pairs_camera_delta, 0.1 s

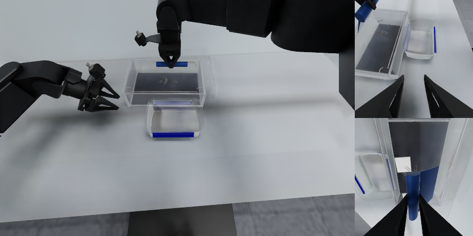R -23 -200 520, 1 49 87, 1 -87 49, 23. L -204 -53 471, 70 28 66, 13 85 -51, 44. Base. Camera 512, 0 -50 -86

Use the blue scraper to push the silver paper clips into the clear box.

R: position x=-2 y=+1 z=+0 rotation rx=+0.0 ry=+0.0 rz=-0.2 grip=-23 | L: position x=-3 y=-4 z=+0 rotation rx=+0.1 ry=+0.2 rz=-0.6 grip=+1
